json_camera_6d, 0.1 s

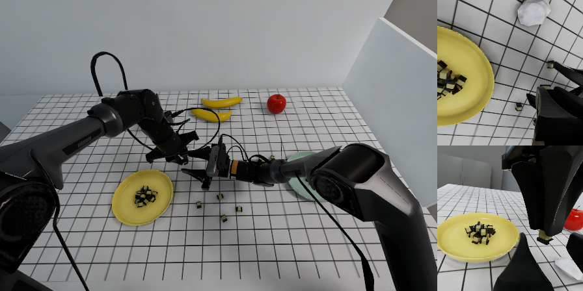R -94 52 593, -98 -11 17, 18 -85 50, 52. L -105 40 574, 24 52 82, 89 -45 2, 12. Camera 583, -3 -63 -78
{"right": {"position": [-0.094, 0.052, 0.593], "rotation": [-0.091, -0.522, -0.848, 0.182, -0.846, 0.501], "gripper": 0.052}, "left": {"position": [-0.105, 0.040, 0.574], "rotation": [-0.377, -0.726, 0.576, 0.894, -0.448, 0.020], "gripper": 0.012}}

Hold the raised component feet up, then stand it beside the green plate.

{"right": {"position": [-0.094, 0.052, 0.593], "rotation": [-0.091, -0.524, -0.847, 0.183, -0.845, 0.503], "gripper": 0.052}, "left": {"position": [-0.108, 0.037, 0.573], "rotation": [0.167, -0.852, 0.497, 0.960, 0.024, -0.280], "gripper": 0.000}}
